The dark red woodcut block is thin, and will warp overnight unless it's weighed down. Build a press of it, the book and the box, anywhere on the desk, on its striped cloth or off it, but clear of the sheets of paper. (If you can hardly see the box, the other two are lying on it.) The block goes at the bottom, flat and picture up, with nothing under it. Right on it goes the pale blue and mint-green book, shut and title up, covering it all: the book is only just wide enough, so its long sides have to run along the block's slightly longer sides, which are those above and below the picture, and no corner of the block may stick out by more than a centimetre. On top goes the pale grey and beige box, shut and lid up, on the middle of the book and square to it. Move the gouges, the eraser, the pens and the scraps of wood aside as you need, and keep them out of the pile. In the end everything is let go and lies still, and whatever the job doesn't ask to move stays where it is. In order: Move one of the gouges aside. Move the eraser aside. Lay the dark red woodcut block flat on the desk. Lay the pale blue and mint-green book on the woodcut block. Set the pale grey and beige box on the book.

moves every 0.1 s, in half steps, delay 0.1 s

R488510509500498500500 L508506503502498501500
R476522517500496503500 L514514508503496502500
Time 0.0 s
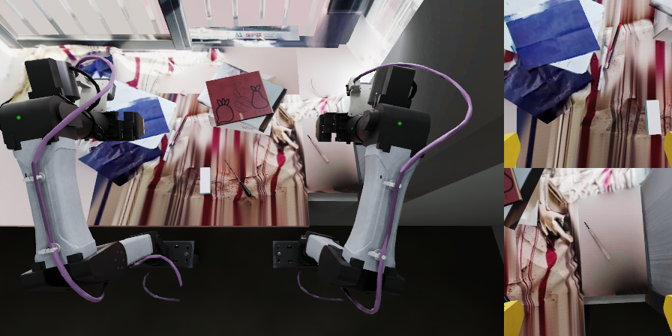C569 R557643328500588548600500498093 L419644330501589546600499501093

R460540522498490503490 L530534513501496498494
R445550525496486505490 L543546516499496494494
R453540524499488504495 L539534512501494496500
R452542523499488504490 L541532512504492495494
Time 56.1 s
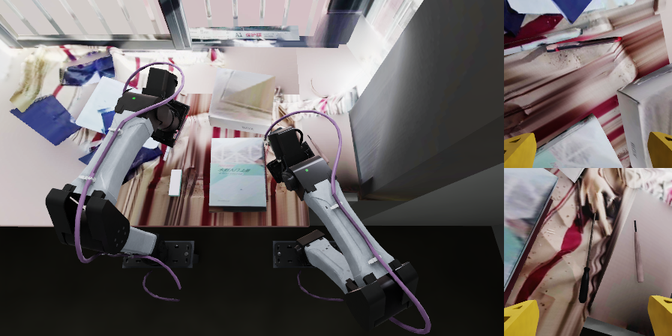C569 R530679323509584553583464543072 L445677349499593538539466586071

R448562444449490536500 L521492483507522495500
R446562462453496544500 L536504477505534494500
R446564468452502549500 L546518470502546491500
R441562469452506554500 L549524470500552490500
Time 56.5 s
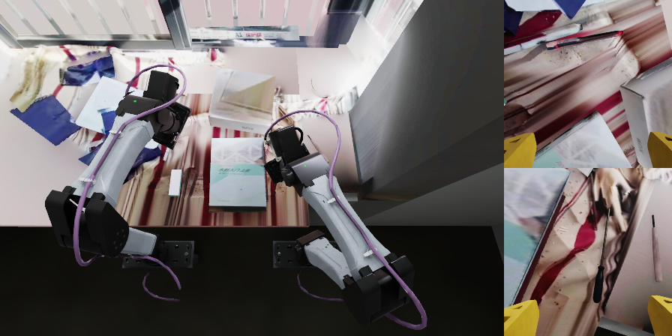C569 R528683323504589546587474542072 L447679347501593537545467583071

R436562465450506557496 L549526470501556488500
R434562464449506559500 L550524468504558485500
R434558461448508561495 L553522465506560482494
R432556460448508561500 L554518466509560482494
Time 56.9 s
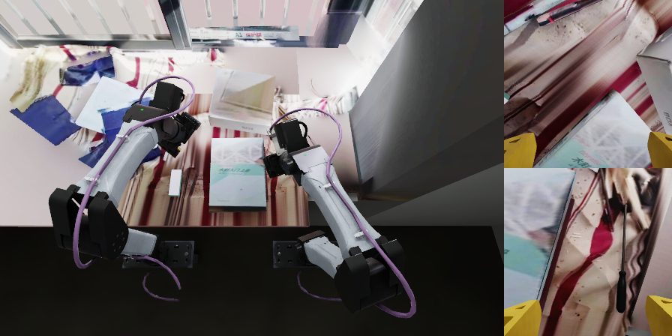C569 R526689326494592538594492534068 L452686343512594531563469571070

R434552458448510563500 L556516465509560482495
R434548458448510563500 L556516465510560480500
R435550449444512565500 L554514461512560479500
R437556441441512566500 L550514458513560477500
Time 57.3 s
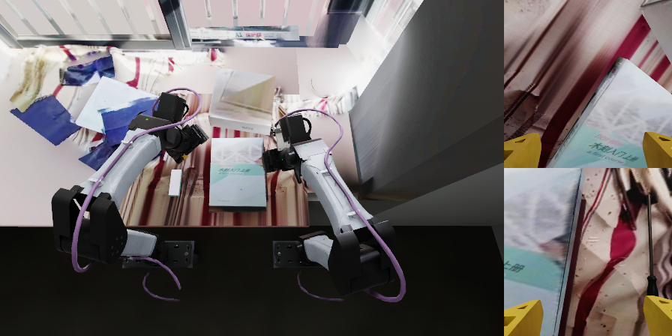C569 R522695328479593529597515521066 L458694336526594524579465551065

R437550441443514567500 L552510457516560477500
R437546441443514567500 L552510457517560475500
R437544441443512567500 L553510458518558474500
R437542441445512566500 L552512459518554474500
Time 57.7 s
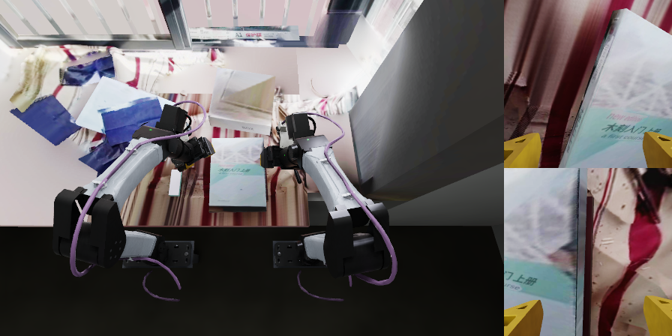C569 R520699329467592523594532508066 L462699331536591519586460532065

R438548436450506560500 L550530465513544477500
R436548432454502555500 L545542472507536478500
R439538435460496548500 L538534481505526481500
R437538431464492543500 L533536487501514483500
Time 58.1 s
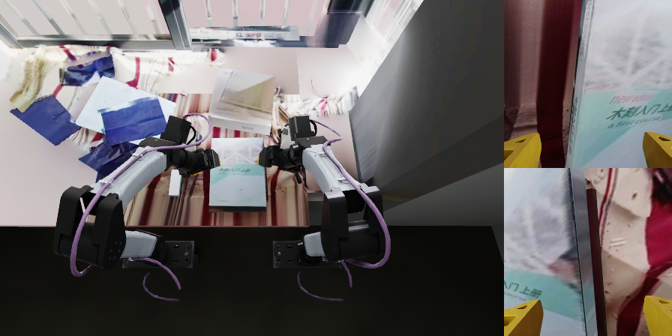C569 R518706330457588518590544497066 L467705326545588514587453515065

R434538428468486541500 L530534491500508484500
R440534425468486538500 L526522490498504486500
R442530424466486537500 L522518492498504486500
R448524427467486535500 L519514489498504486500
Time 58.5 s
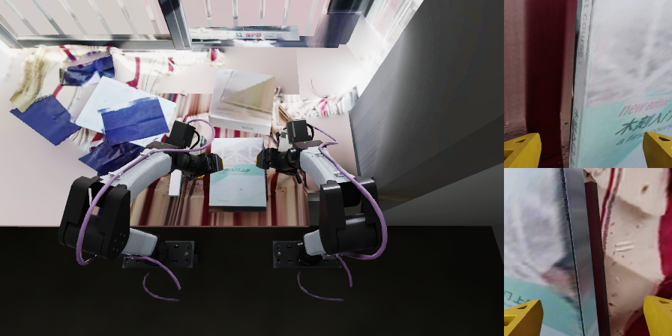C569 R515710329453587518588548496066 L469710325547587513587451512065

R451524426469482534500 L518516486498504486500
R452526422469478534500 L516516482495504486500
R453522420469480534500 L517510485495504486500
R453518420470480532500 L515506487496504489500
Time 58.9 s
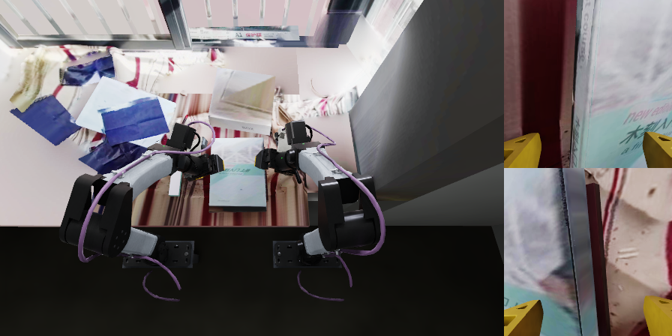C569 R515712330452586518587549497066 L470712325549586513586450511065

R460512428471484528500 L513504487496504489500
R465508434472486526500 L510502487497504490500
R468506437473486525500 L508502486497504490500
R472504442476488522500 L507502488497504490500
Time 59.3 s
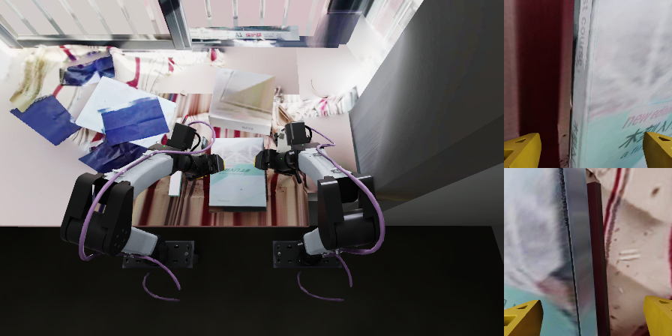C569 R514712330452586519587549498066 L470712326549586514586449510065

R476504446477490520500 L507502488499504492500
R478502450478490518500 L506502489499506492500
R475500450478490518500 L504502488499506492500
R472500448477490520500 L504500488499506492500
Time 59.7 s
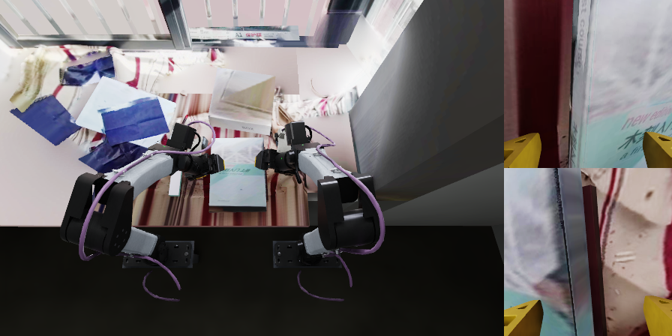C569 R515713330453586519588548498066 L470712326549586514586449510065

R469498448478488521500 L505500487499506492500
R469498448478490521500 L507500488499504492500
R471498447478490521500 L507500488497504490500
R471498447477490523500 L507502488497504490500
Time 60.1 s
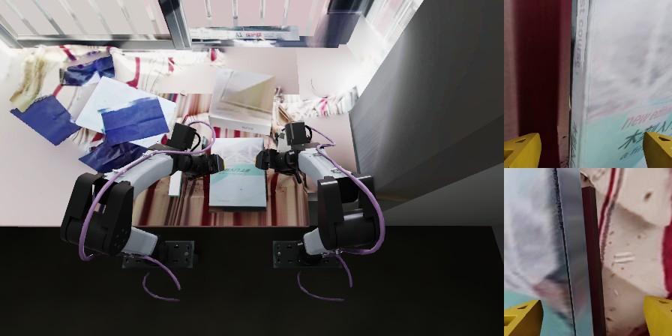C569 R515713331454586520588548498065 L470712326549586514586449509065

R471498447477488523500 L505502487497504490500
R469498445477488523500 L505502487497504490500
R468498444476488524500 L507502485497504490500
R468498444476488524500 L505500487497504490500
R468498444476488524500 L507500488497504490500
R468498444477488523500 L507500488497504490500
R468498444477488523500 L507500488497504490500
R469498445477488523500 L507500488497504490500
R500500500500500500500 L500500500500500500500
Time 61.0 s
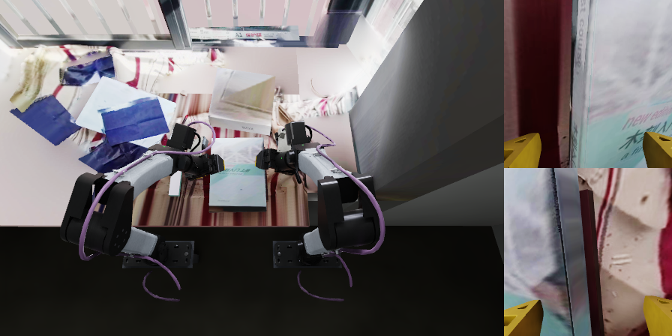C569 R515713331454587520588547498065 L471713326550586514586449509065

L500500500
R495500496
R486500482493496509500
R483500476489494511500 L498500503
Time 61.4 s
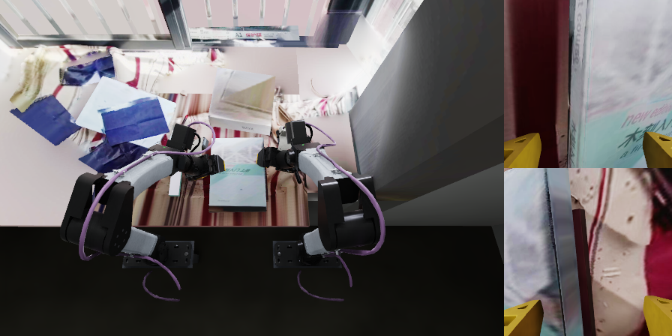C569 R517713334459588525590543499065 L471713325550585514585448509065

R481500475489494511500 L498500503
R481500472487494513500 L498500503
R481502472487494513500 L498500503
R481502472487494513500 L498500503
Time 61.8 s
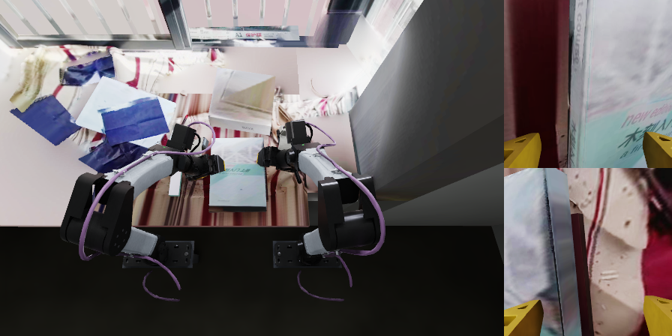C569 R518713334459588526591542499065 L471713325550585514585448509065

R479502471486494515500 L498500503
R479502471486494515500 L498500503
R479502471486494515500 L498500503
R478502470486492515500 L498500503
R478502470486492515500 L498500503
R478502470486492515500 L498500503
R478502470486492515500 L498500503
R478502470486492515500
R478502470486494515500
R479502471486494515500
R481502472487494513500
R482502471487494513500
R481502472487494513500
R482502471487494513500
R482502471487494513500
R481502472487494513500
R481502472487494513500
R481502472487494513500
R482502471487494513500
R481502472487494513500
R483502474487494513500
R481502475487494513500
R481500475489494511500
R480500477490494513500
R482500478490494513500
R479486478490494515500
R476470479491494518500
R473464473488492519500
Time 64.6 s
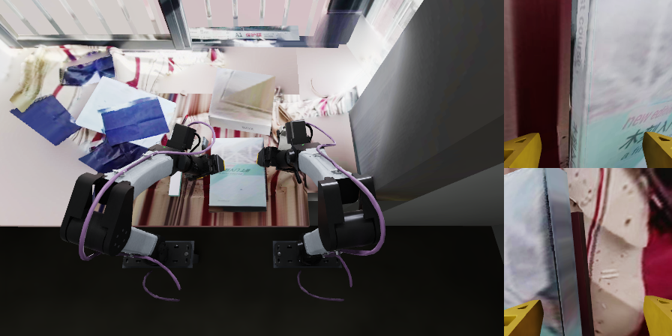C569 R517713334459588525590543498065 L471713326550586514585449509064

R471460472487492520500
R466478463479488524500
R464498452470486525500
R466506453473486522500
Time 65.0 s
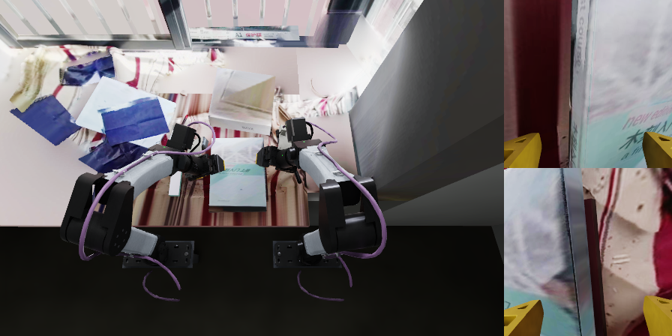C569 R516710332455587520589546498065 L471713326550586514585449509064

R466516456477486520500
R467520461482486519500
R469520465488488519500
R470522467489488517500
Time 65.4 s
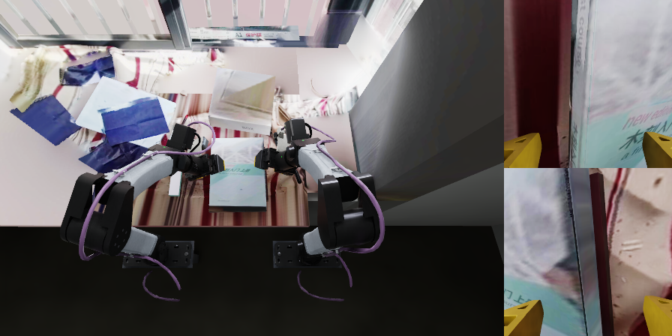C569 R514711329451587513587549497065 L471713326550586514586449509064

R473522466489488517500
R475520470490490515500
R475518473490490515500
R482508478492494514500
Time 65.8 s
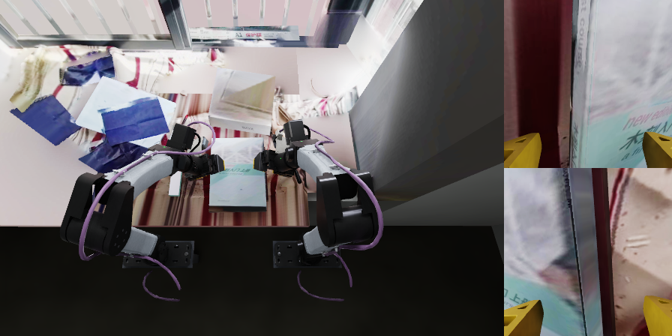C569 R513712328450586511586550498065 L470713326549586514586449509064

R488500483491498511500
R489500481493498509500
R489500481491498511500
R486500482491498511500
R486500482493498509500
R486500482493496509500
R489500481493498509500
R489500481493498509500
R488500480491498511500
R488500480491498511500
R486500482491498511500
R486500482491496511500
R486500482493496509500
R486500482493496509500
R467500474491492511500 L516500490498510493500
R447500467491486511500 L533500477497518490500
R442496467493484515500 L544494476497520488500
R448492472494486518500 L554490476498524483500
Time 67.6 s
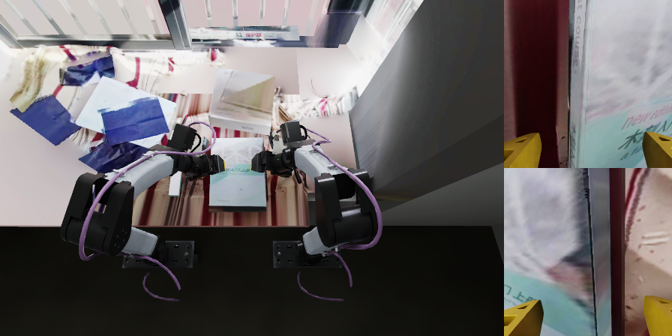C569 R509713326450586508586550502065 L472713325550586513586449506064

R458488480494490521500 L556484480499522479500
R452484480495490526500 L556480483500522477500
R448480479495488526500 L554480486502520478500
R442478477495486529500 L558476487503520474500
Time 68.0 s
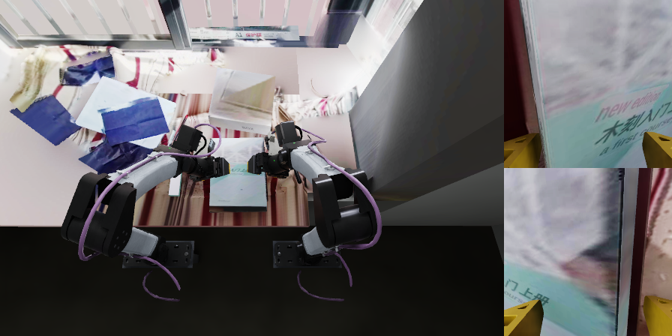C569 R508713325450586508586550503065 L476712323552585510585447502064

R443478478495486529500 L551476489501518476500
R445478480495486529500 L550476491503518474500
R448478479495488529500 L548476494503516474500
R451478482495490529500 L544476496503514474500
R465484486494494523500 L530486498499510482500
R481492488494498518500 L514494498497506488500
R498484496493504515500 L492488507496498492500
R515474504496510512500 L473482515497490495500
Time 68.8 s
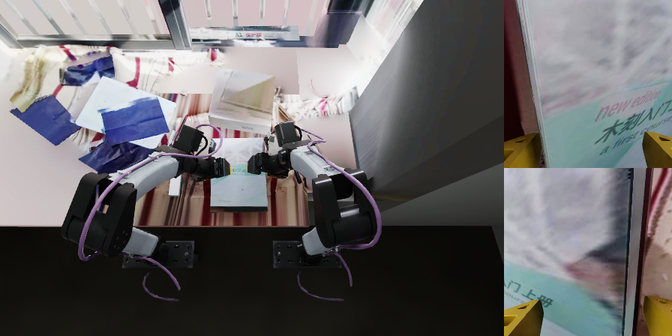C569 R508713325450586508586550503065 L476712323552585510585447502064

R520472503494510511500 L470478512495490496500
R520468503494512511500 L473478505494492495500
R508456499492504514500 L483466502494498495500
R501446493488498519500 L486450505493502492500
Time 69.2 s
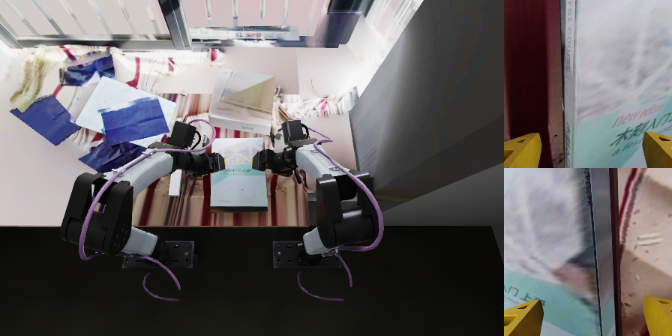C569 R512711328450586511586550497065 L471711327551585513585448509064

R500434503488496519500 L486430515496502492500
R504428508486494517500 L482418516497504490500
R500442500488492516500 L486436505495504491500
R494462488486492515500 L495458491492506491500
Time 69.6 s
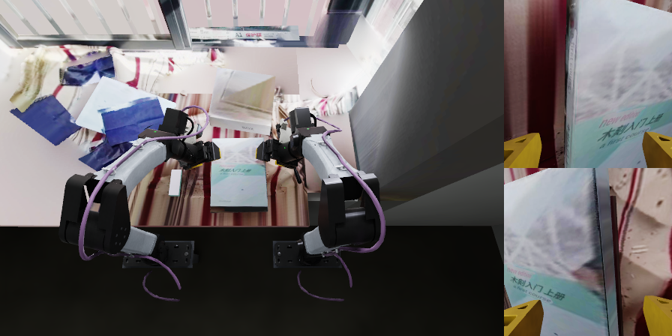C569 R515701333449585513585552496065 L467702333550585516585448510064

R490484474482492514500 L500476480489506491500
R490490474482494514500 L503482480489506491500
R491492488491496511500 L504484485495504491500
R494494495497498508500 L507488488501504493500
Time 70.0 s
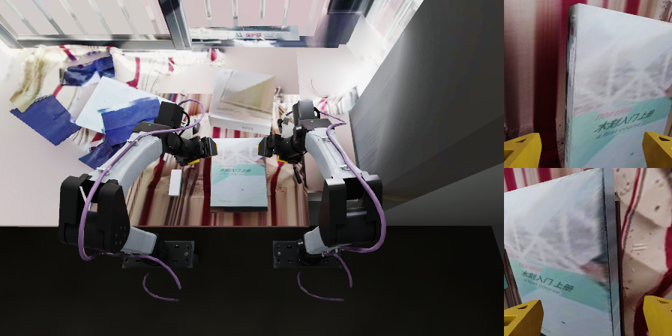C569 R516697334449585510586552496065 L466698334550586514585449511064

R492498494497498508500 L509490489501504493500
R492498494497498508500 L509492489499504492500
R492498494497498508500 L507492488499504492500
R492498494497498508500 L509492489499504492500
R493498492497498508500 L509492489499504492500
R492498491497498508500 L509492489499504492500
R492498491497498508500 L509492489499504492500
R492498491495498509500 L507492488499504492500
R492498491495498509500 L507492488501504493500
R492498491495498509500 L506492489499504494500
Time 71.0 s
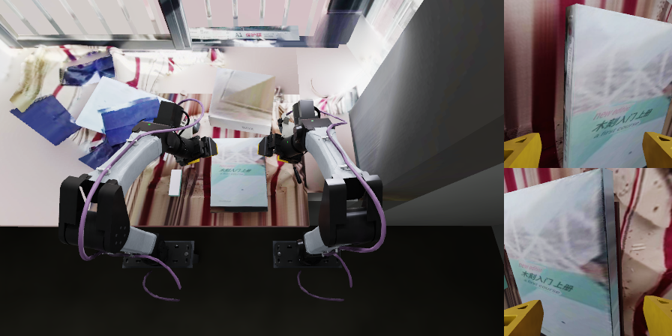C569 R516697334449586510586551496065 L466698334551585514584448511064

R492498491495496509500 L504494488
R492498491495498509500 L503496490
R493498492497498508500 L503496490
R492496494497498508500 L503496490
R492498494497498508500 L503496490
R492496494497498508500 L503496490
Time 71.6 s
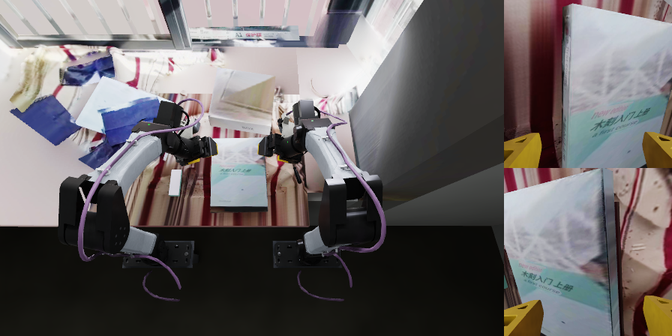C569 R516697334449586510586551496065 L466698334552585514584447510064

R492496494497498508500 L503498490
R492496494497498508500 L502498491
R492496494497498508500 L499502492
R492498494497498508500 L498504493
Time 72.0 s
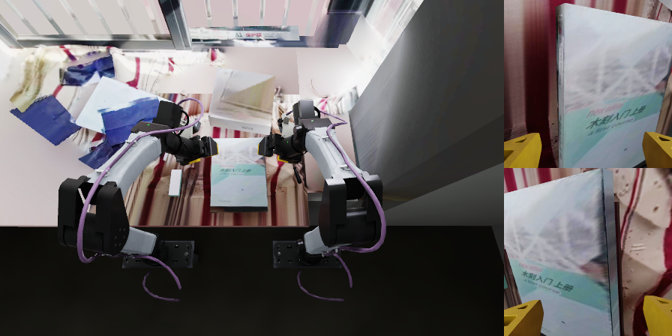C569 R516697334449586510586551496065 L467697333553584514583446509064

R492496494497498508500 L498504493
R492496494497498508500 L498504493
R492496494497498508500 L498504493
R492496494497498508500 L498504493
R492496494497498508500 L498504493
R494498495497498508500 L498504496
R495498496498498506500
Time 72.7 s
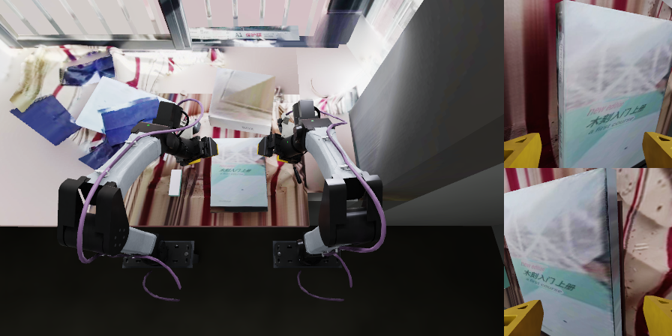C569 R516697333448585510585553497065 L467697333553584514583446509064

R498500496
R498502496
R498502496
R500502497
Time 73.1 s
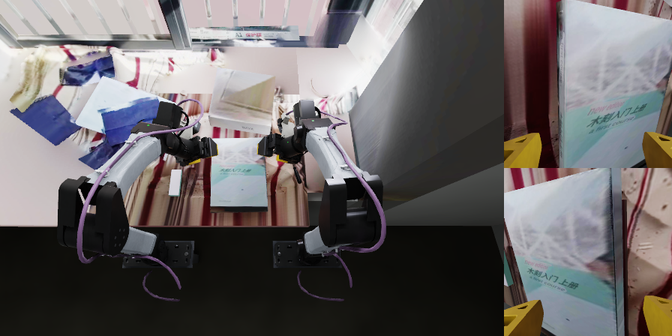C569 R515697333446584510584554497065 L467697333553584513583446509064

R500502497
R500502497
R500504497
R500504497
R500504497
R503504500491502498500 L494500511498500506500
R505506504482504496500 L490496523494502511500
R505498527484506495500 L491486551496504512500
R507492546488506493500 L490480581500504513500
R508490545493506492500 L488488577500504513500
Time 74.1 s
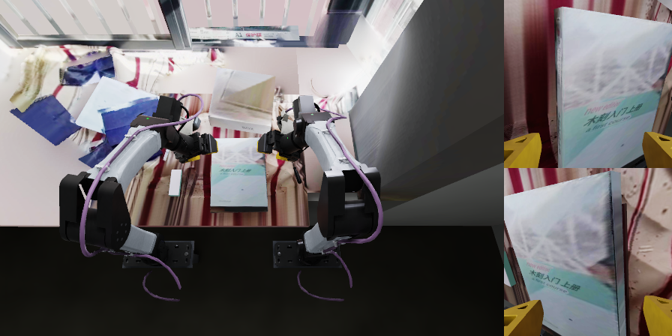C569 R515696336446584506584554495065 L467694336553584511584446509064

R512494550493508489504 L488496574499506514506
R518498555491508488500 L488500574496508515506
R522502566490510487500 L488502587496508518500
R521506544491510488500 L486508563496506515500
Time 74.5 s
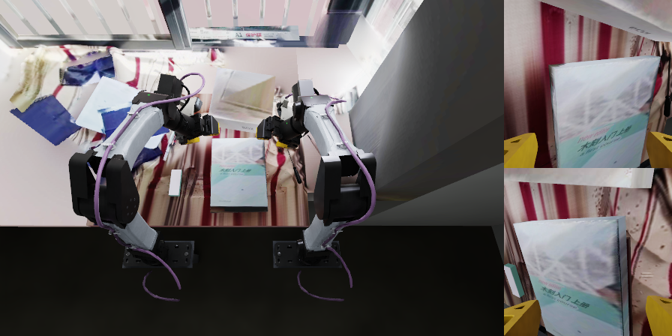C569 R515693347447585507585553494069 L467690350551585512585448505070

R518512542490508487500 L486516560496508515500
R517516546490508487500 L484524563495510516500
R518520568491508485500 L483528586496510518500
R517520546493508487500 L485532562495508516500
